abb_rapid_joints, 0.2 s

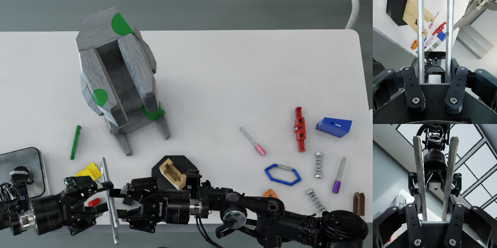R joints 37 -1 7 74 -7 28 9, 221 179 262, 2 100 7, 70 -6 71, 54. L joints -13 77 -28 -109 4 -38 -5, 239 194 245, 34 -84 -42, 72 -6 69, 54. Camera 141 18 1183, 28 1 -96, 2 -100 0
T_ROB_R: MoveAbsJ [37.4,-1.0,6.8,73.7,-6.9,27.8,8.9], vmax, fine, tool0;
T_ROB_R: g_MoveTo 54.2;
T_ROB_L: MoveAbsJ [-12.6,77.3,-27.7,-109.1,4.1,-38.4,-5.4], vmax, fine, tool0;
T_ROB_L: g_MoveTo 54.5;

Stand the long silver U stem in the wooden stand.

T_ROB_R: g_MoveTo 18.7;
T_ROB_L: MoveAbsJ [-12.6,77.3,-27.7,-109.2,4.1,-38.3,-5.3], vmax, fine, tool0;
T_ROB_L: g_MoveTo 13.2;
